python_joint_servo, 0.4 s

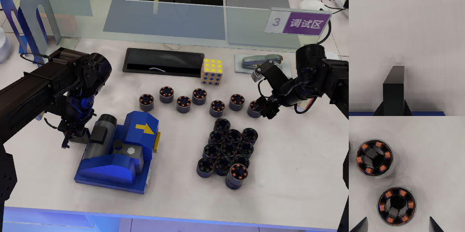R joints -6 123 99 -43 -19 -41, 506 -296 59, 36 29 -89, 63 -78 1, 55. L joints -20 127 110 -74 -19 -99, 420 211 60, 6 31 -95, 98 -19 0, 14. Camera 3 -2 715, 58 -5 -82, -3 -100 4
right.servo_j([-0.108, 2.153, 1.736, -0.749, -0.329, -0.720])
right.gripper.move(0.055)
left.servo_j([-0.345, 2.222, 1.923, -1.292, -0.330, -1.727])
left.gripper.move(0.014)

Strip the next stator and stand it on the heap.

right.servo_j([-0.110, 2.154, 1.741, -0.758, -0.361, -0.730])
right.gripper.move(0.056)
left.servo_j([-0.354, 2.220, 1.911, -1.280, -0.282, -1.718])
left.gripper.move(0.000)
